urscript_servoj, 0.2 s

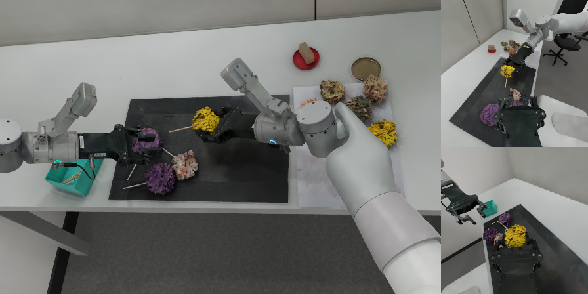R joints 58 30 -70 -59 62 15 41, 576 10 105, 28 87 -39, 89 -39 -23, 51. L joints -70 55 83 -86 -65 20 -40, 504 116 149, 30 -79 -53, -90 -42 12, 27. Camera 155 -205 853, 43 22 -88, 10 -98 -19
servoj([1.0076, 0.5313, -1.2227, -1.0323, 1.0739, 0.2564, 0.7188]) # right
rq_move(71) # right
servoj([-1.2302, 0.9580, 1.4531, -1.4990, -1.1328, 0.3415, -0.6966]) # left
rq_move(156) # left

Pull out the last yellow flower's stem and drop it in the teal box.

servoj([0.9465, 0.6044, -1.1899, -1.0705, 1.1490, 0.2272, 0.8433]) # right
rq_move(221) # right
servoj([-1.2017, 0.9275, 1.4456, -1.4820, -1.1424, 0.2840, -0.6922]) # left
rq_move(155) # left
